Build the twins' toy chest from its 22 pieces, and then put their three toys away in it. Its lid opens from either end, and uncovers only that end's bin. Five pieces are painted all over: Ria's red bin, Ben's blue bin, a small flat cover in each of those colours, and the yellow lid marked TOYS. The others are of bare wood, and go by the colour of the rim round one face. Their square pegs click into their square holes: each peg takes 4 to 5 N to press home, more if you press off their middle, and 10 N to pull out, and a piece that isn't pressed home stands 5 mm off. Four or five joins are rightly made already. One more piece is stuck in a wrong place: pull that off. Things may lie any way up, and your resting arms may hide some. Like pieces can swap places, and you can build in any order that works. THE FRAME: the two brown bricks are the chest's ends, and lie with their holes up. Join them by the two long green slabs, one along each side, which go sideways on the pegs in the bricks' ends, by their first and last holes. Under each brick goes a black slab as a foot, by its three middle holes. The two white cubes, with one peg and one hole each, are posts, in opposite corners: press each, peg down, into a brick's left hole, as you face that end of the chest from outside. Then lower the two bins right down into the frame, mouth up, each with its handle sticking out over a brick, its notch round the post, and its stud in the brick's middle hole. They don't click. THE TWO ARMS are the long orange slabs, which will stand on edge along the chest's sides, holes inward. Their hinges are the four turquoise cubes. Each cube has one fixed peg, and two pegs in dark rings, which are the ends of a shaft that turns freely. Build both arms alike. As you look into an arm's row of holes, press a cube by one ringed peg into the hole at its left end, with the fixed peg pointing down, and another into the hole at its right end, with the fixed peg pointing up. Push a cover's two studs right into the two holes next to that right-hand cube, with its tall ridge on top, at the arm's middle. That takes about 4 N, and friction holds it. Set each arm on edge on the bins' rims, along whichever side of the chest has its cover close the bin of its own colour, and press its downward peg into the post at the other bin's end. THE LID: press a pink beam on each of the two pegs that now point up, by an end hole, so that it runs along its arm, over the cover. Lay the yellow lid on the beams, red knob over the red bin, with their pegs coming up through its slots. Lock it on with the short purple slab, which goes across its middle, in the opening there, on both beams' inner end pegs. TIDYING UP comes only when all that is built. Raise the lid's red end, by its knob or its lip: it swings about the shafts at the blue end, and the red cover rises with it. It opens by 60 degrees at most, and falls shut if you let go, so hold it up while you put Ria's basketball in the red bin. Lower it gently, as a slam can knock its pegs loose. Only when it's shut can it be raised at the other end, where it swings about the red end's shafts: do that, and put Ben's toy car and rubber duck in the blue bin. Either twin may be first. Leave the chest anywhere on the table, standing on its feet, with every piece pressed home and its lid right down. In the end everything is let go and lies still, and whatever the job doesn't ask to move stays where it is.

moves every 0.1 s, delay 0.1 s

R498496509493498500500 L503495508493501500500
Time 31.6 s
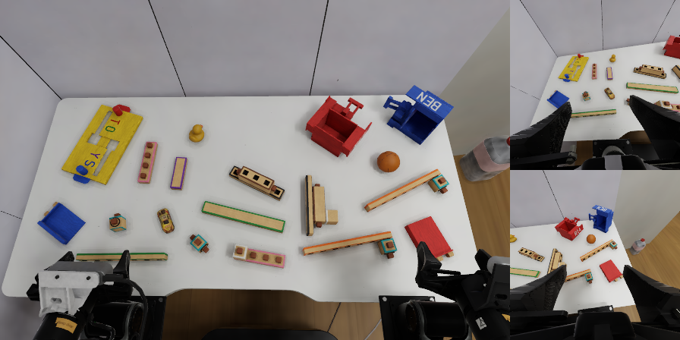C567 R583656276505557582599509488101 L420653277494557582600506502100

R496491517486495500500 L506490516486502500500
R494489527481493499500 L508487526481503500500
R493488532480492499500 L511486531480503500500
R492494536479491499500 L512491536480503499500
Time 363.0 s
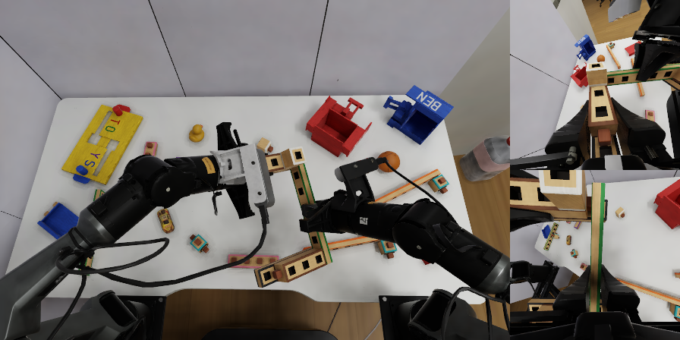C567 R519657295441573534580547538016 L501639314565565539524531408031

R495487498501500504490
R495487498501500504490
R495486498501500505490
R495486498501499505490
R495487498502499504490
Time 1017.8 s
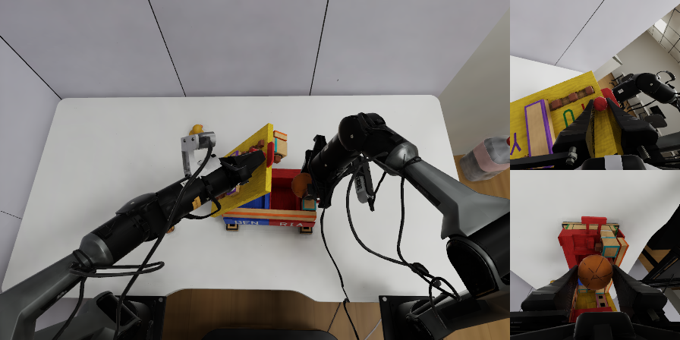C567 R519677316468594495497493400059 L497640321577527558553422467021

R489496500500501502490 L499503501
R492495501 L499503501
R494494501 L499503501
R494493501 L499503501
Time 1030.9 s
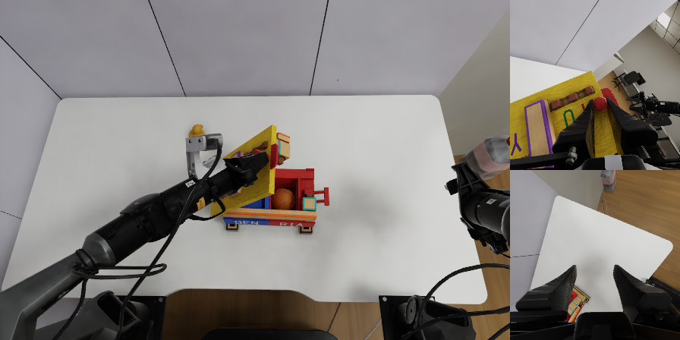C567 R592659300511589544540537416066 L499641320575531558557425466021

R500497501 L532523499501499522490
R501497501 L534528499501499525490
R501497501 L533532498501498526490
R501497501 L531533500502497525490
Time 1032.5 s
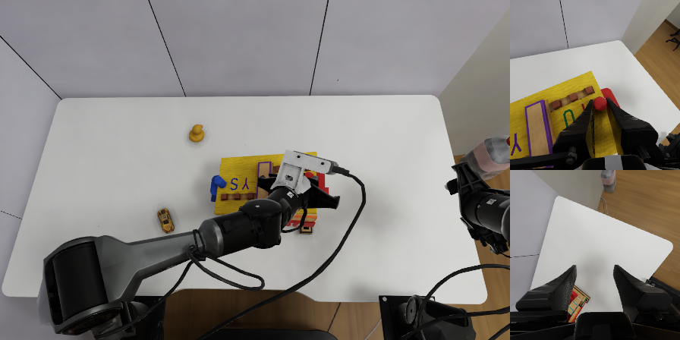C567 R592659300511589545540537416066 L524665318542569559590477462021

R500498501 L503505505499497503490
R500498501 L502502505499497501490
R501498501 L500499505499497500490
R501498501 L500498505499497499490
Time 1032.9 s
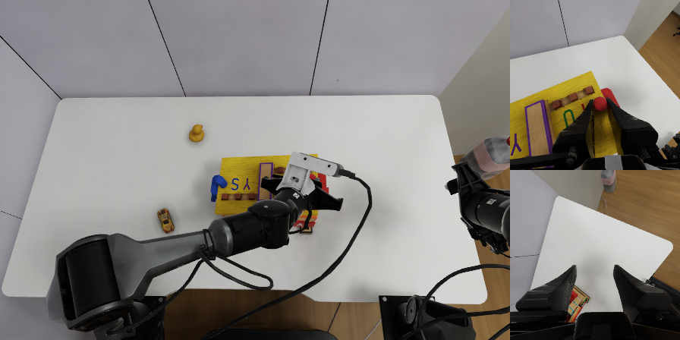C567 R592659300511589545540537416066 L525668318539571559591482462021

R500498501 L500497505499497499490
R500498501 L499497505499496498490
R500498501 L499497505499497498490
R501498501 L499497505499496498490
R501498501 L499497505499497498490
R500498501 L499497505499497498490
R500498501 L499496505499497498490
R500498501 L499497505499496498490
R500498501 L499497505499496498490
R500498501 L499497505499496498490
R501498501 L499497505499497498490
R501498501 L499497505499497498490
R500498501 L499497505499497498490
R500498501 L499497505499496498490
R500498501 L499497505499496498490
R501498501 L499497505499497498490
R500498501 L499497504499497498490
R500498501 L499497504499497498490
R500498501 L499497505499497498490
R501498501 L499497505499497498490
R500498501 L499497505500497498490
R500498501 L499497504499497498490
R500498501 L500499504499497500490
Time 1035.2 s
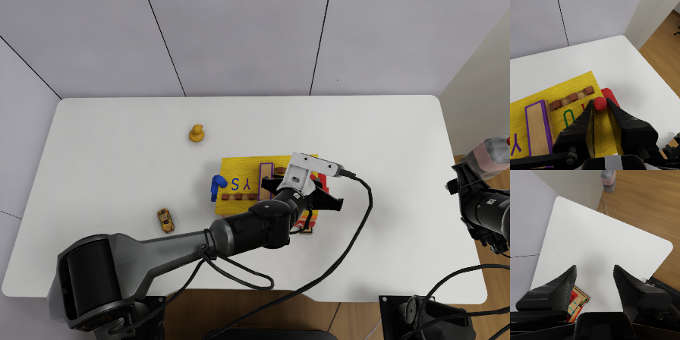C567 R592659300512589545540537416066 L525668318539571559591482462021

R500498501 L502502504500497502490
R500498501 L503504504500497503490
R501498501 L503505504500497503490
R501498501 L503504504500497503490
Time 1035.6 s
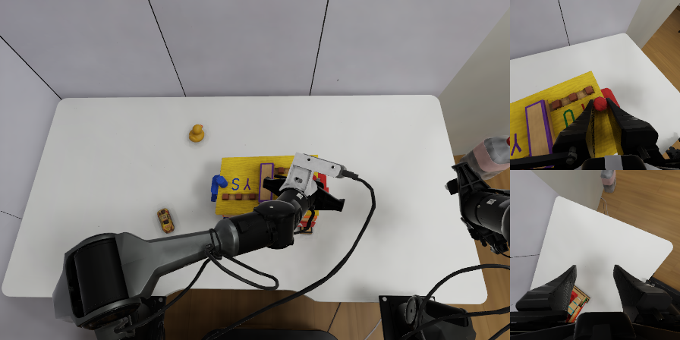C567 R592659300512589545540537416066 L525670319536572559591485462021

R500498501 L502503503500497502490
R500498501 L502503503500497503490
R500498501 L503504503500497503490
R500498501 L502503504500497503490
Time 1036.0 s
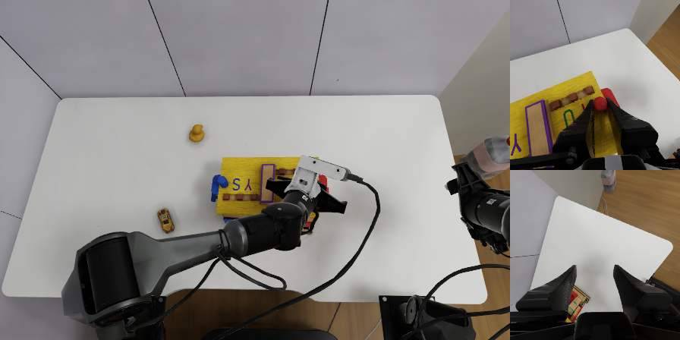C567 R592659300512589545540537416066 L526672318532573560592490462021

R500498501 L502503503500497502490
R500498501 L502503503499497502490
R501498501 L502502503499497502490
R501498501 L502503502500497503490
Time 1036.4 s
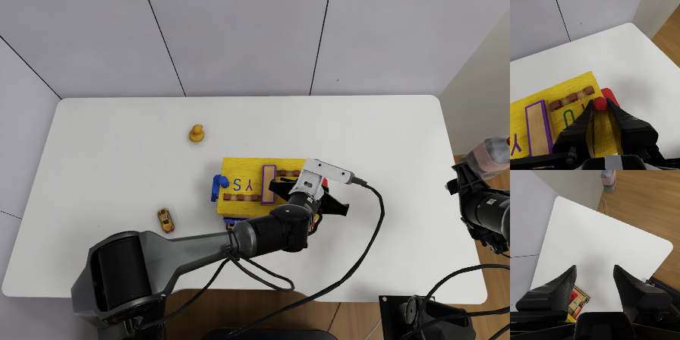C567 R592659300512589545540537416066 L527675318529575560592495462021

R500498501 L502503502500497503490
R500498501 L501502502500497502490
R500498501 L501501502500497502490
R500498501 L501502502500497502490
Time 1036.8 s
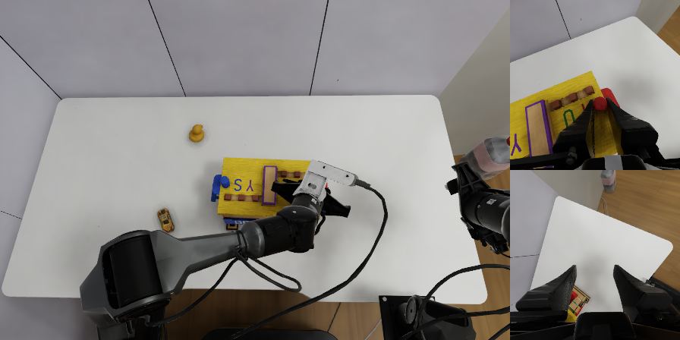C567 R592659300512589545540537416066 L528677318525576560593499462021

R500498501 L501502502500497502490
R501498501 L501502502500497502490
R501498501 L500502503500497502490
R500498501 L500502502
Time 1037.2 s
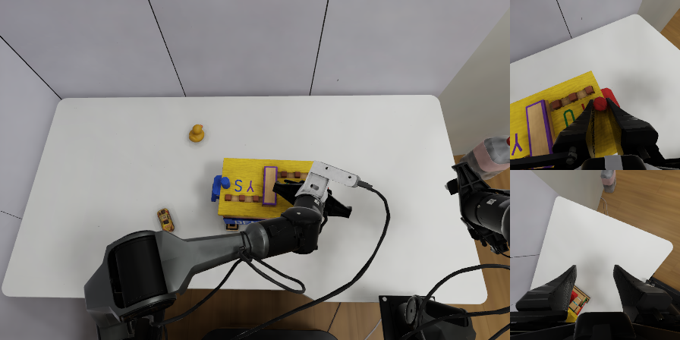C567 R592659300512589545540537416066 L528678318523576561593502463021

R500498501 L500502502
R500498501 L500502502
R500498501 L500502502
R500498501 L500502502
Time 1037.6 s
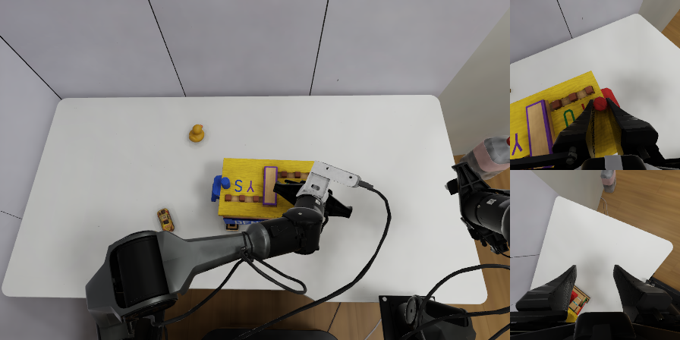C567 R592659300512589545540537416066 L528678319522576561593502464021

R500498501 L500501502
R501498501 L499501501
R501498501 L499501501
R500498501
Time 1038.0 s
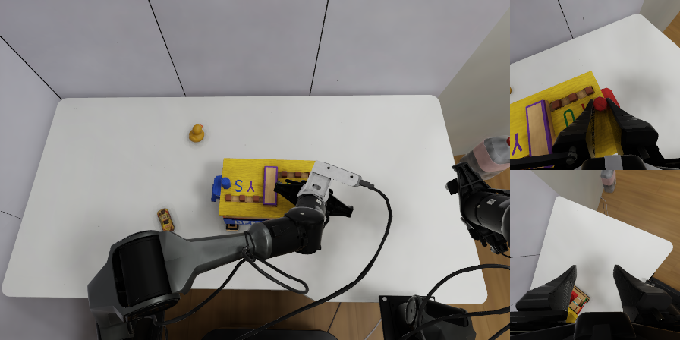C567 R592659300512589545540537416066 L528678319521576561593503465021

R500498501
R500498501
R500498501
R500498501
R500498501
R501498501
R500498501
R500498501
R500498501
R501498501
R500498501
R500498501
R500498501
R500498501
R500498501
R500498501 L500501500499500500524
R500498501 L500501500499500500524
R500498501 L501500500500500499519
R500498501 L503494500
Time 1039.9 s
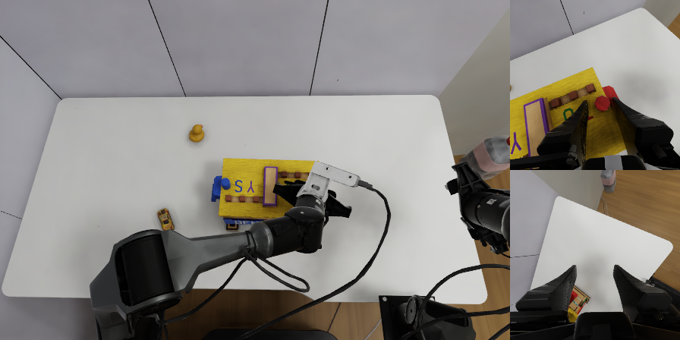C567 R592659300512589545540537416066 L527680319519578560594504466043

R501498501 L503495500
R501498501 L502495500
R500498501 L502495501
R485497505500497505479 L498483492
R471495510498494509479 L494472484
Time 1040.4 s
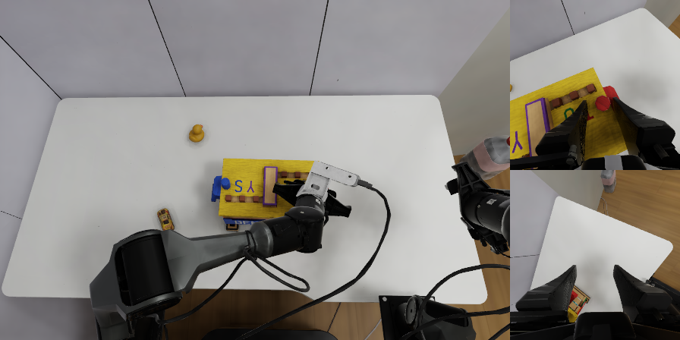C567 R592659300511589545540537416061 L527680319519578560594504466044

R473496508498495508489 L494473485
R467497506496493509500 L489466493500503497509
R462499506494491509500 L483462502500505495509
R456497508493489509500 L476458508500506495505
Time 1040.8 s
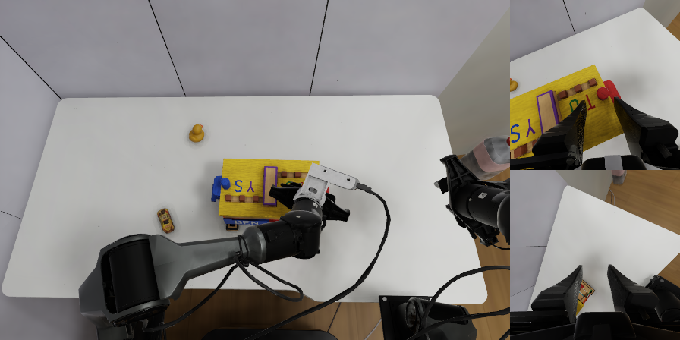C567 R583656303502589546544541420045 L524675315519579559594504465050

R467499505494493507500 L483466508501504495500
R467499505495492505500 L482471511500503494500
R464498505495489504500 L477474514500502494500
R457497507495486504500 L472473516500502494500
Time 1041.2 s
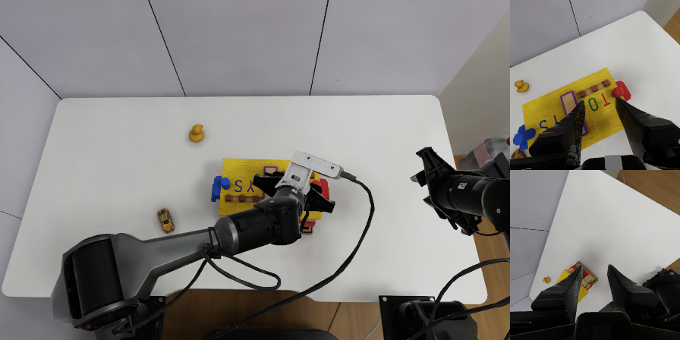C567 R572654306492590543551541424045 L516668318520580557593503463053

R470498504496490503500 L480476513501501494500
R470499502496490501500 L479478513501500494500
R466500501496488500500 L474480514501499494500
R460498502497486500500 L469480516501499495500
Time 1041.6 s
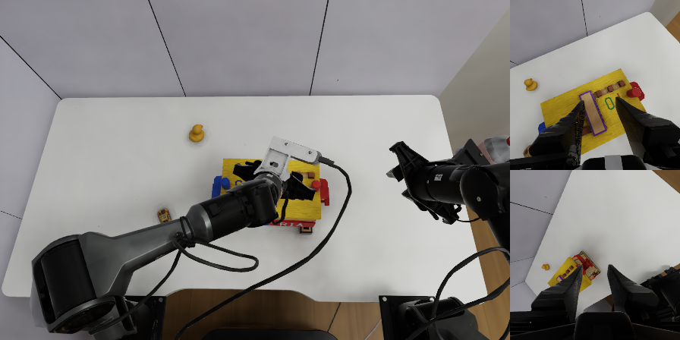C567 R561653308484591539560540431045 L507665322521581554593500464053

R461499501497486498500 L465483518500496495500
R462500500497485496500 L464486517499495496500
R464501500498486495500 L464488516499494496500
R466502499498486494500 L464492515499494497500
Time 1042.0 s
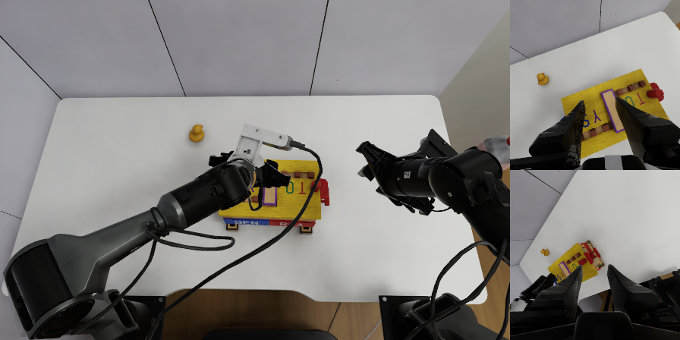C567 R548651308479591536572539443045 L494664327518584552595498470053

R468503498499486494500 L463495514498493497500
R469504498499486493500 L463498513497492498500
R470505498500486492500 L462500511497491498500
R470506499501487491500 L462503508496490499500
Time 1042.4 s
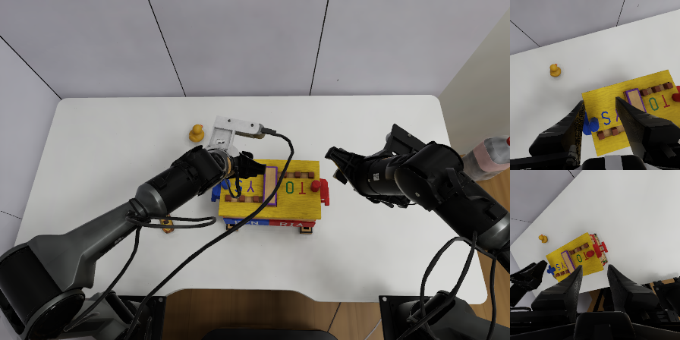C567 R537652308478592534583536457045 L480667332513587548598497480053

R472506498501487491500 L461505507495490499500
R472507499502487491500 L461507505494490500500
R471507499503487490500 L462509503493489500500
R473508500503488490500 L465509501493490500500
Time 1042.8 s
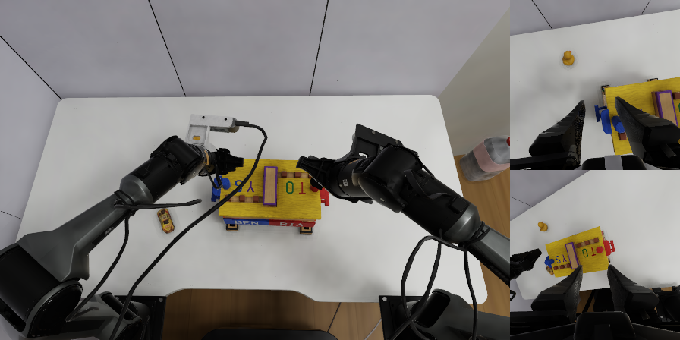C567 R527653307480592534591530472045 L467672333506591541600497492053

R471509501504488490500 L465512499492490500500
R470510502505487490500 L464516497490489500500
R472509502504489491500 L469515497491490500500
R468510505506488491500 L470516495491491500500
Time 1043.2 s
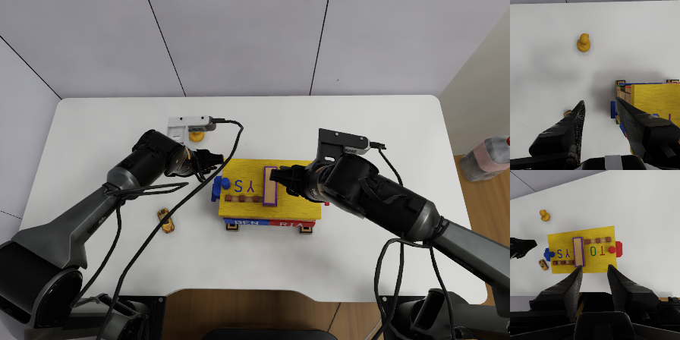C567 R518656307484592536597521488045 L455678332501596529600497506053

R463511507508487492500 L470517493490491500500
R467510506507488493500 L473515493491492500500
R465511506508488494500 L475515491490492500500
R462512507508487495500 L476515490490492499500
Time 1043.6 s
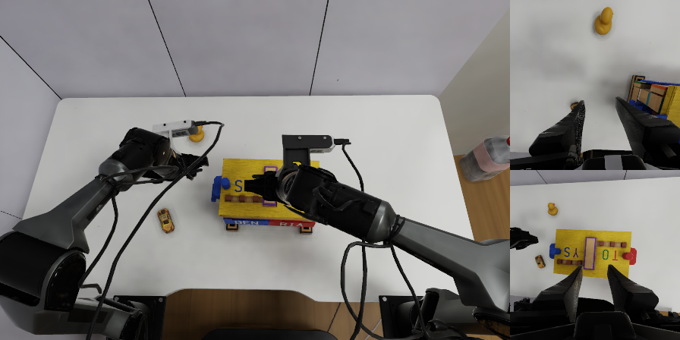C567 R507659309486590541599514503045 L445685329498599516599499516053

R461512507509487495500 L477515490490492499500
R460514507509487496500 L478515488490492499500
R459515507509487497500 L480514487490493499500
R459516508509487497500 L480514486490493498500
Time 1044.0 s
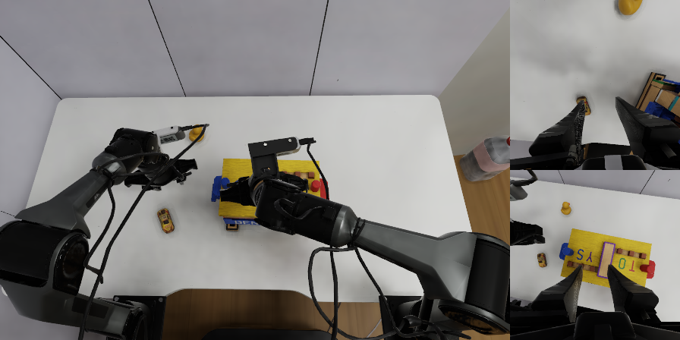C567 R495664311484587547598508518045 L438692325499600503597500526053

R471511505506491498500 L487508491493495499500
R475511505505492498500 L488508491493495498500
R477511504505492498500 L489508490493495498500
R476512504505492498500 L488508490493495498500
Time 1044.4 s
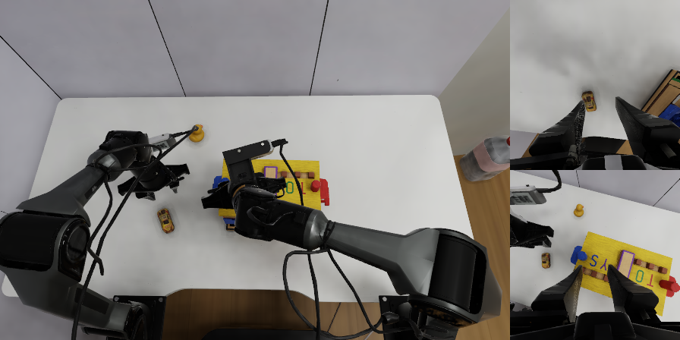C567 R485668313480583551596505528045 L433696321502600491595501532053

R479512503504493499500 L490507491494496498500
R484509503503495499500 L492504493496498499500
R491505502502497499500 L494503494497498499500
R495502501 L494503494497498499500
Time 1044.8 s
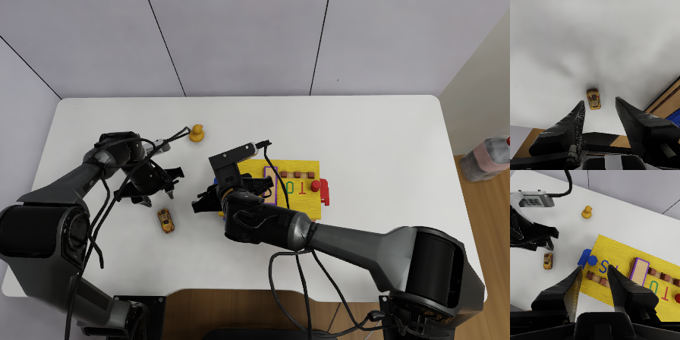C567 R479672314477582553594503535045 L430700317505598483593501537053

R498501500 L494503493497498498500
L495503493497498498500
L495502494497498499500
L495502494497498499500
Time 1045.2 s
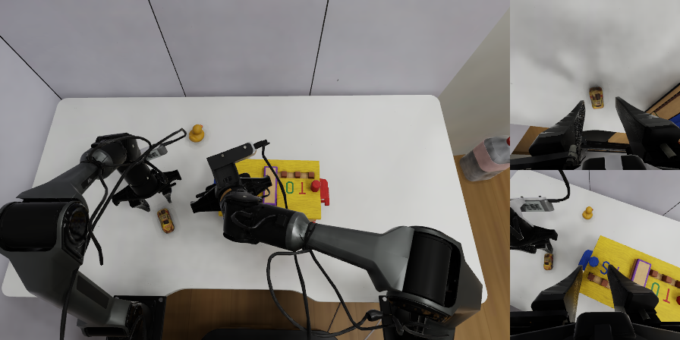C567 R479672314477581554593503535045 L429702315508597479592501539053

L496501495498498499500
L497499497
L498498499
L499497500
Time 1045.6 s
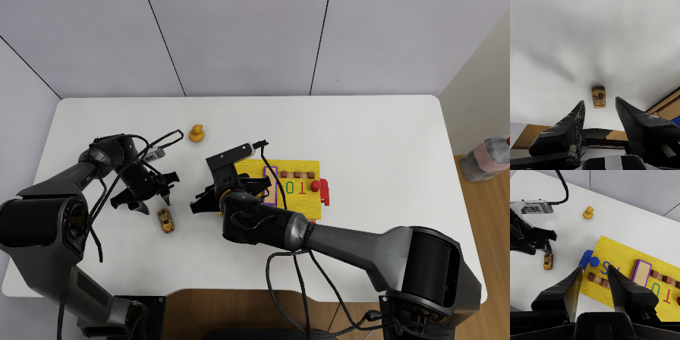C567 R478672314477581554593503536045 L428703314510596476591501541053

L499497500
L499497500
L499497500
L499497500
L499497500
L499497501
L499497502
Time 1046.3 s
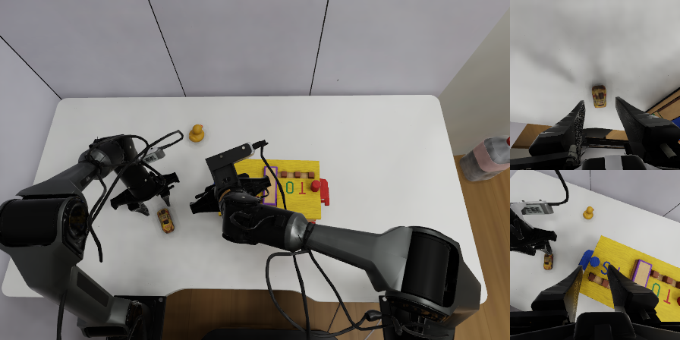C567 R478672314477581554593503536045 L428703313510596475591501541053

L499497502
L499497502
L499497502
L499497502
L499497502
L499497502
L499498501
hold
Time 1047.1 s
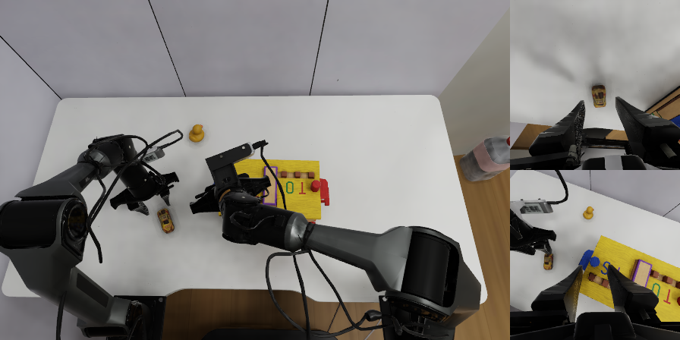C567 R478672314477581554593503536045 L428703313510597476591500541053

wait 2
R499506504 L500509498
R498511508 L501515497
R497513510500499500500 L501519497
R496512510 L501520498
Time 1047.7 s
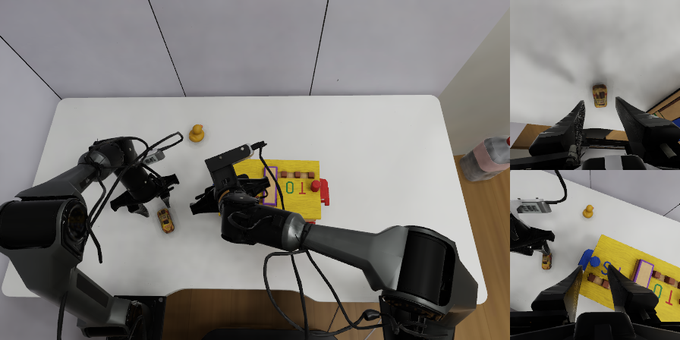C567 R478674315478582553593501537045 L428704312510596476591501541053

R497507508 L501515500
R497505507 L502513500
R498505507 L502512500
R497506507 L503513499
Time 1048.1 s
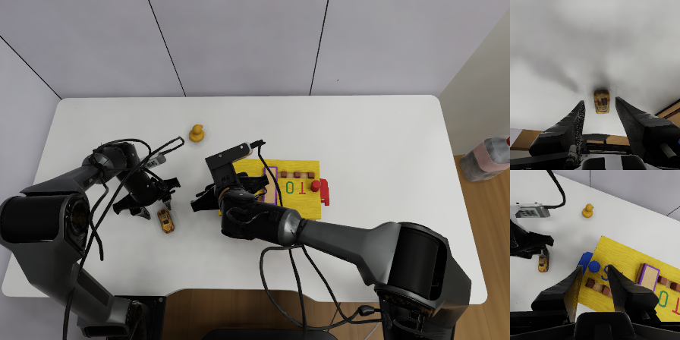C567 R478677317478582553593501537045 L428708312510597476591501542053

R497506507 L503513499
R497505507 L503513499
R497504507 L504512499
R497502505500500502460 L504509500500501500460
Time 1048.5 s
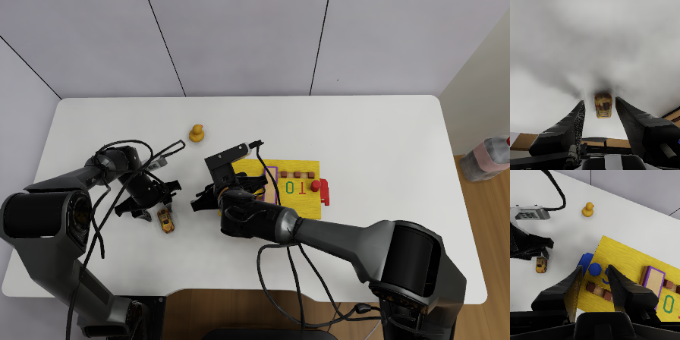C567 R477679318478582553593501537045 L428711311509597476591501542053

R498500504500500502460 L504506500500501500460
R498499503500500502471 L503505500500500500462
R499499503500500502480 L503505500500500500472
R499499502500500502480 L503505500500500499472
